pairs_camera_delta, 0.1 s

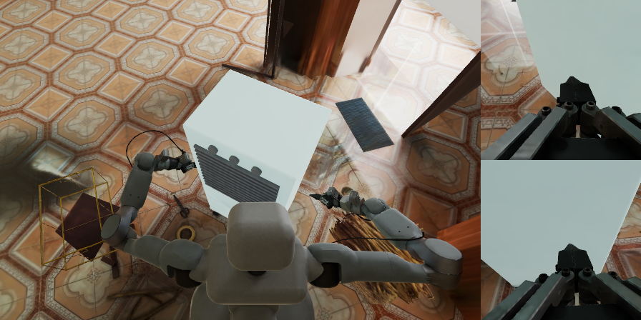R 352 177 1327, -75 -11 65, 49 -75 44, 0. L -204 28 1411, 82 6 57, 27 84 -48, 0. Camera 1634, -1 -49 -87

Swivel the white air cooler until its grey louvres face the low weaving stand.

R: position x=+22 y=-30 z=+16 rotation rx=+0.9 ry=-0.7 rz=-0.8 | L: position x=-17 y=+27 z=-13 rotation rx=+0.0 ry=-0.2 rz=-0.4
